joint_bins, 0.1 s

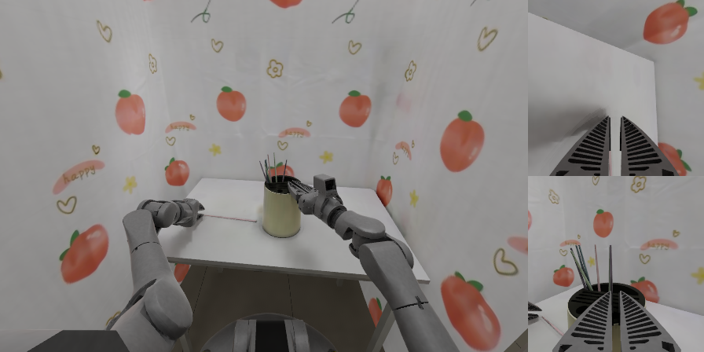R joints -86 -7 -5 -112 5 -25 17, 437 -83 209, 91 40 -10, 40 -92 0, 10. L joints 57 -15 -40 -80 -59 44 36, 506 291 34, 80 -9 -59, 57 -15 81, 16. Base. Camera -242 25 594, 89 -1 -46, 0 -100 0

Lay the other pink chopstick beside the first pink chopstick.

128 128 128 128 128 128 128 19 132 133 139 123 117 131 131 38 128 128 128
